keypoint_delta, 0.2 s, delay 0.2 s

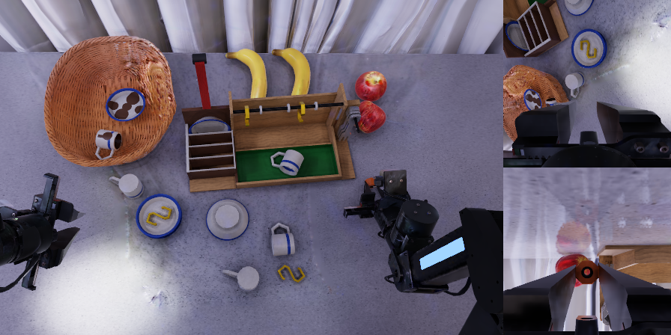R 281 771 294, -8 50 86, -100 -1 -9, 24. L -283 602 161, 20 89 42, -26 46 -85, 26. Camera 804, 1 92 40, 100 -1 0

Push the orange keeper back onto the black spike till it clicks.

R464415531476502496524502500 L500500500501498504499502496
